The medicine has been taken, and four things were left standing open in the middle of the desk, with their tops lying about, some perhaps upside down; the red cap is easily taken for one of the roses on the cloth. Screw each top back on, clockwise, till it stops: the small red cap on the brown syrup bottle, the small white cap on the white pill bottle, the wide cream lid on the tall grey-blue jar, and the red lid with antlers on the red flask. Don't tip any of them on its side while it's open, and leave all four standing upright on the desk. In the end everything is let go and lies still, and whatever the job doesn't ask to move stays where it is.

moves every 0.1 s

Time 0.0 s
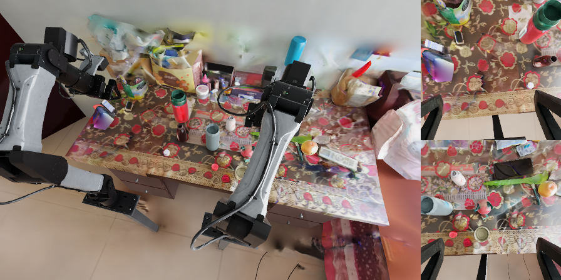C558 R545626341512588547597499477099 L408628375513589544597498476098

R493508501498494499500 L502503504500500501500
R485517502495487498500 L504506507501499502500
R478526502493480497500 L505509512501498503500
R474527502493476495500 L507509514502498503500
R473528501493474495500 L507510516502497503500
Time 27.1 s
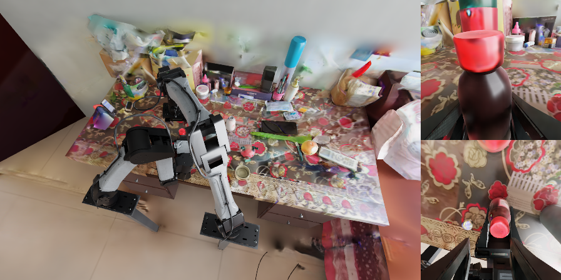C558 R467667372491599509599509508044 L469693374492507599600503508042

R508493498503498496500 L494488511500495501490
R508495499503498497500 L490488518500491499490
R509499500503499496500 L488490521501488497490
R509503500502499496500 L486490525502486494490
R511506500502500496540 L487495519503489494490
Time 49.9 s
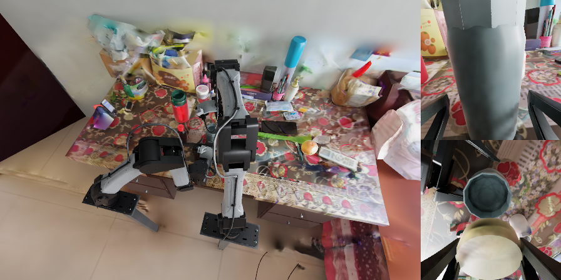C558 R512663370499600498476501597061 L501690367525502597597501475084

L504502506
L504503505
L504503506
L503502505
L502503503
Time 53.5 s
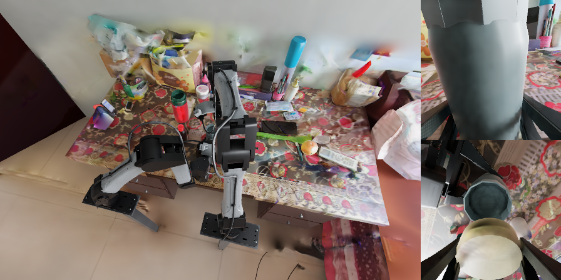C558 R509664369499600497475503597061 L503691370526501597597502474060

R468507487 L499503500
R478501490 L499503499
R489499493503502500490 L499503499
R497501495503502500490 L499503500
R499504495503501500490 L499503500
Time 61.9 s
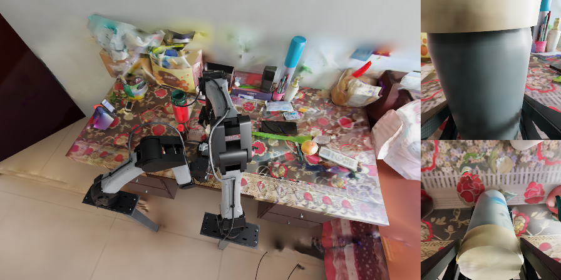C558 R503673368501600498597498476061 L504690369528500596596497472059

R499497501 L495506502500498506490
R499498501 L495507502499498506490
L495507502499498506490
L494507502499498506490
L495507502499498506490
R500500500500499500517 L496505501500499504490
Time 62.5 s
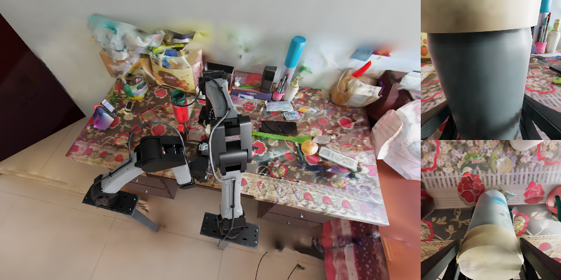C558 R503671369500600500597500476064 L504690370527500596596497473059

R500500500500500500517 L498502500500499502490
R503505499498500498509 L499500500
R513527497491500493500 L499501501500500504490
R517533496488499491500 L498502501500500505490
R516526497490497492500 L497502501500499505490
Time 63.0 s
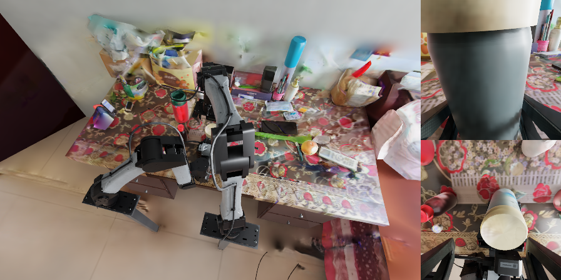C558 R499662368493600507597508477076 L503691370526500596596497474059

R515514499494495493500 L497503501500499505490
R515505503497492493500 L496503502500499506490
R519501503498491493500 L496503501500499506525
R522500502499490493500 L496503500500499506525
R527502500499489493500 L495502499500499505521
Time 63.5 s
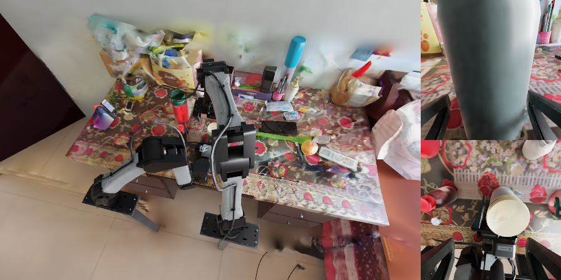C558 R500658367493599508599508486076 L503694370526503596596502474083

R533502499499489493500 L497491498
R537505499498488493500 L496488491502502503500
R539509498497487493500 L494486484502504506500
R540513497496487493519 L490480474503509511500
R540516495495486493519 L491473464504514516500
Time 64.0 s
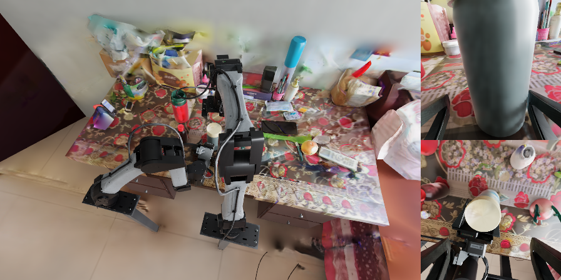C558 R509653367493599512600507499090 L499694365530505595595506470083

R532519495494489493510 L496474471505513513500
R529524494492490493500 L492465481506512511500
R529527493491491494500 L485457489507512509500
R533528492491492494500 L478448490508513508500
R528526493492493494500 L488452493507511503500
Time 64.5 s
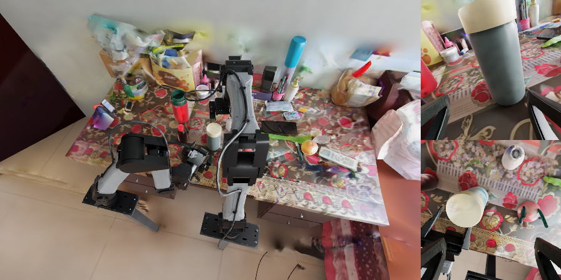C558 R516654365494599511599505509095 L491688358544510589586524455083

R527526494493493494500 L485453498508511502500
R528527494493492494500 L479454501508513502500
R533529493492492494500 L472450503509514503500
R528527494492493494500 L483456501509512500500
R527529494492493494500 L483462502509514500500
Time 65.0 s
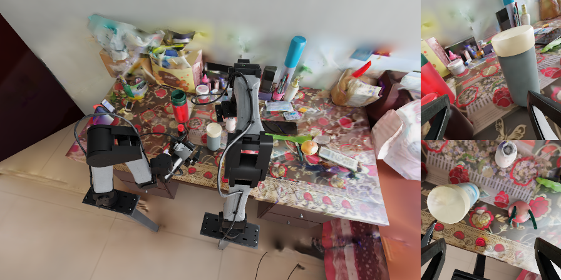C558 R522656364494599511599504516095 L481678359554510583578531446083

R528531494492493494500 L476468504509516501500
R532533492491492494500 L468463507510518499500
R528530492491494495500 L482465501509516497500
R526530492492494495500 L487473499508518497514
R525531492492494495500 L485479501506518497514
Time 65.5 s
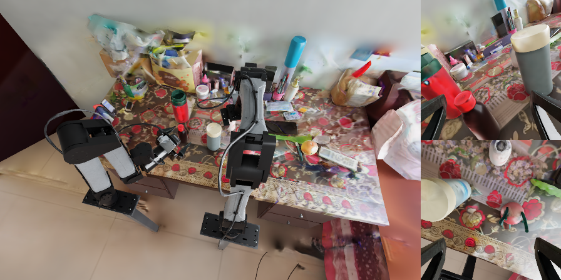C558 R527659364495599511597503523095 L469674364565510576569533436093

R526533491491493495500 L478481505505518497507
R527533490491493495500 L479479503506520496500
R526534490491493495500 L482483502505521496500
R526536490491494495500 L484488501503522496500
R525536489491494495500 L485490500502522496500
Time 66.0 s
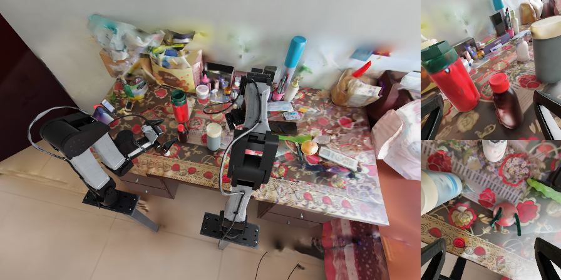C558 R532664363495599511596502529095 L456675372574512566562527426097

R525536488490494495500 L485491502501522496500
R525537488490494495500 L488490506502521494500
R524538488490494495500 L489490510502520493500
R524539487490494495500 L489492511501519494500
R524540486489494495500 L487490513502518494500
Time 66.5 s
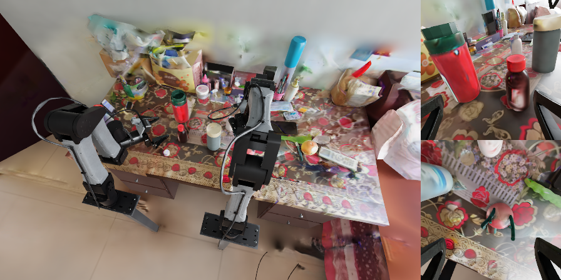C558 R536669363496599511594500535095 L447679379585512552550515415097

R523541486489494495500 L491492517502517494500
R521543486489495495500 L494496520500516494500
R520545485488495495500 L497497522499515494500
R521545484487496495500 L496496524499513494500
R520547483487496496500 L500496526500510495500
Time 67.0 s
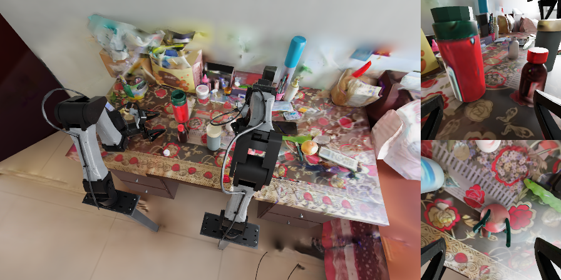C558 R538674363496599512591499540095 L444683389592508538538502407097

R519550483487496496500 L504497527501508496500
R517552482486497496500 L508497528502506496500
R515551481485497497500 L509496528502505497500
R515546481486498497500 L507492520503504498500
R515545481487498497500 L512488515505503498500
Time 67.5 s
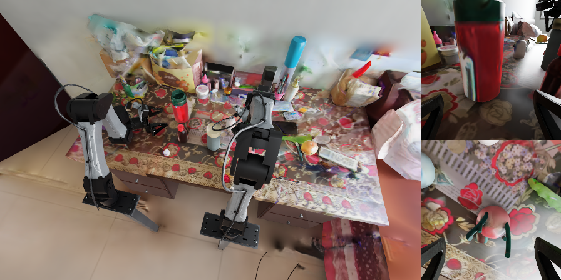C558 R539680363496599511590499544095 L445688400594505533533494406097

R514544482487499497500 L515488512506503499500
R513543481487499497500 L517488511507502499500
R513540481487500497500 L511485510508501499500
R513539481487500497500 L509485511508500499500
R513539482487500497500 L509485512508499500500
